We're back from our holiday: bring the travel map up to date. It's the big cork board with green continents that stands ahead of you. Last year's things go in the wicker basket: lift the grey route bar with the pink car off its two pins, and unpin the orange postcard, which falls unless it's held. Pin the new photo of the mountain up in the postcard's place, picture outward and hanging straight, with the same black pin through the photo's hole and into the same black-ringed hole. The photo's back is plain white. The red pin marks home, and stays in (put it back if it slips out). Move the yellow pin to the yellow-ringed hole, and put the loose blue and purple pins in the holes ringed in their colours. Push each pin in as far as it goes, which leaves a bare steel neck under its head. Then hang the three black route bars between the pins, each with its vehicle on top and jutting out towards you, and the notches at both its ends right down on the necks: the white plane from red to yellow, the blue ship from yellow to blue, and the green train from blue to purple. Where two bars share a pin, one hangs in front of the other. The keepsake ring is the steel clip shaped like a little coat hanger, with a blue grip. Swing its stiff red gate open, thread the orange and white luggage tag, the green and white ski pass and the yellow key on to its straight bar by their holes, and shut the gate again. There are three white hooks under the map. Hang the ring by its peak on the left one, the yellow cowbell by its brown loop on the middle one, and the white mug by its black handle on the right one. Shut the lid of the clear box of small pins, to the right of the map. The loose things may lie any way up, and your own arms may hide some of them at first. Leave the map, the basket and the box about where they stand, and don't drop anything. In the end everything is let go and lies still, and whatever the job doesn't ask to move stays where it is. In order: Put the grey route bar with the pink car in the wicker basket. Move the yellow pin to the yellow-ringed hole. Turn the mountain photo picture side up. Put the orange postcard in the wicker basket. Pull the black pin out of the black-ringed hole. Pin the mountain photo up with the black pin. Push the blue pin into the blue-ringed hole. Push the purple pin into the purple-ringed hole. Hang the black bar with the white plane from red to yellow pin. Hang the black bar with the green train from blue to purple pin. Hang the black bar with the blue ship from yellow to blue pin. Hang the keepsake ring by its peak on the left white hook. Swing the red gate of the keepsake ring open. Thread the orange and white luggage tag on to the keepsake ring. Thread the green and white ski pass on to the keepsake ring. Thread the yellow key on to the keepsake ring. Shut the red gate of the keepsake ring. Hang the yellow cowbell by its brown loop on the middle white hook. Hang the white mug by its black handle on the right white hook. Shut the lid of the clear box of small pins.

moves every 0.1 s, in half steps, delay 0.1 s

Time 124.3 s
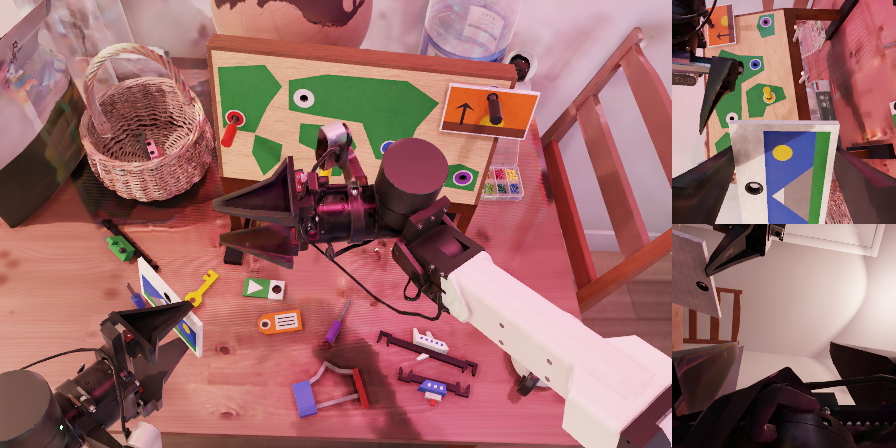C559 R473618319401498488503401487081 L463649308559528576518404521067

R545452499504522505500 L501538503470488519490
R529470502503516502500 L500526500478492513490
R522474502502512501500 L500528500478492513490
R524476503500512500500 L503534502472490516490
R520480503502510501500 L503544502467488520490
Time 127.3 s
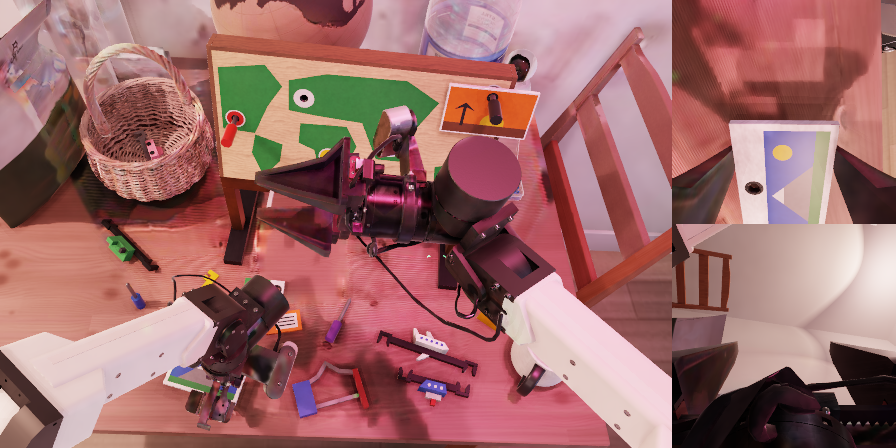C559 R482607319400495503504401483081 L465707309487599502527502596067

L503518495
L501512494
L501506494
L501506494
L501504494
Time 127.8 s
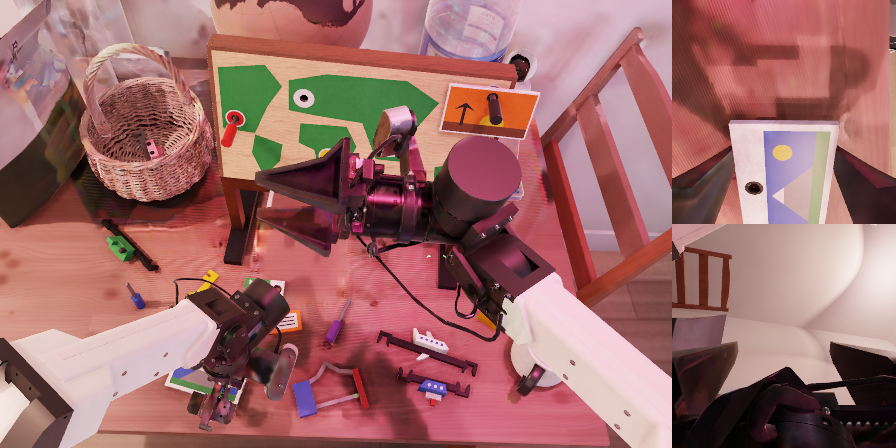C559 R482607319400495503504401483081 L465709309487599502527501596067

L501504494
L501504494
L501504494
L501504494
L501504494
L501504494
L500504496
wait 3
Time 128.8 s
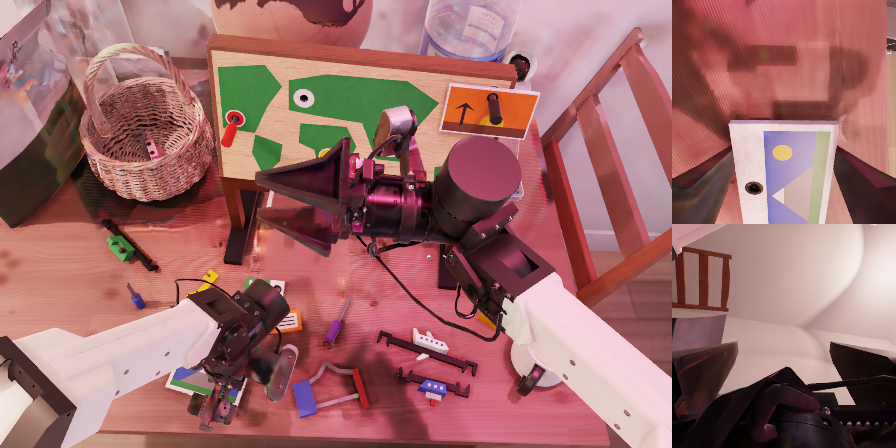C559 R482607319400495503504401483081 L465710308487599501527503596067

R523512500498504496500 L499500497500500500514
R547522503495510490500 L501500498500500500512
R568522504495520490492 L501500498500500500510
R574520498494526491492
R560516501494524494495
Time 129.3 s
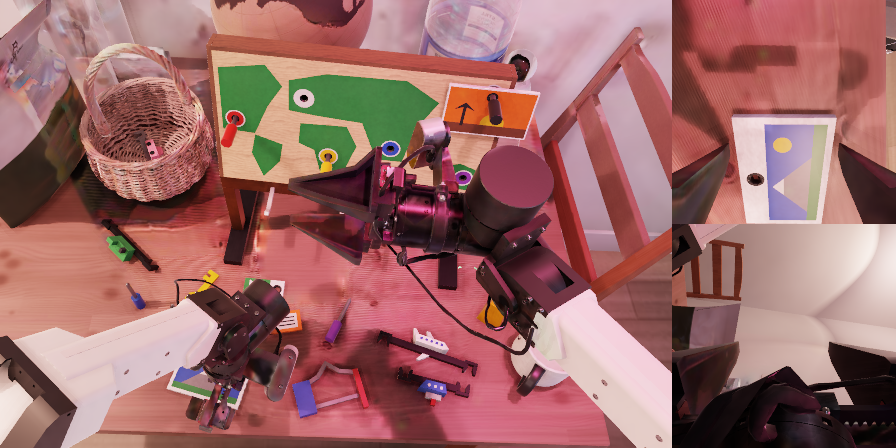C559 R491611319401501512498401486076 L465710308487599501527503596078

R561512504495528497491 L501482498
R570512505494534499492 L502462497
R552504503496526500495 L503468499
R552500506495528501492 L502466497
R563506508491534504492 L500458496
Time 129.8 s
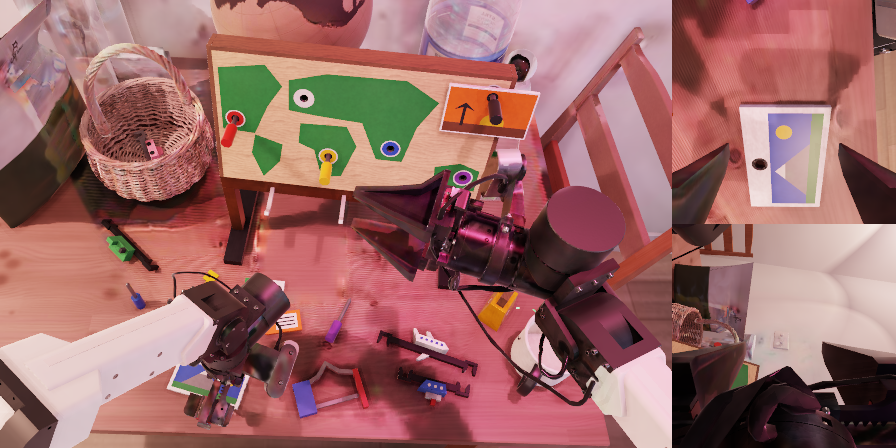C559 R505613321406503534493401491065 L466704308487599501527503596078

R574500512491540506489 L511444505504500498500
R573500514491540506493 L517442510506502494500
R562502517491536506490 L526440518513504489500
R552504515491532506493 L532438524517506487500
R546504516491528506500 L537436527518506485500
